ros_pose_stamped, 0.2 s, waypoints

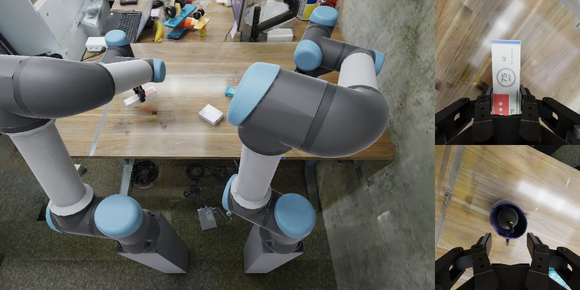R 495 -344 196, 0 0 -100, -39 92 0, 50. L 562 317 85, -1 0 -100, 80 60 -1, 33. Camera -198 -48 918, 52 2 -86, 0 -100 -2
right_pose: {position: {x: 0.4952, y: -0.3440, z: 0.1964}, orientation: {x: 0.198, y: -0.980, z: -0.001, w: 0.001}}
right_gripper: {position: 0.0501}
left_pose: {position: {x: 0.5623, y: 0.3170, z: 0.0853}, orientation: {x: -0.445, y: -0.895, z: 0.002, w: 0.004}}
left_gripper: {position: 0.0330}

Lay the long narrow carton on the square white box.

right_pose: {position: {x: 0.4952, y: -0.3439, z: 0.1963}, orientation: {x: 0.198, y: -0.980, z: -0.002, w: 0.001}}
right_gripper: {position: 0.0503}
left_pose: {position: {x: 0.5638, y: 0.3046, z: 0.0852}, orientation: {x: -0.463, y: -0.886, z: 0.001, w: 0.003}}
left_gripper: {position: 0.0219}
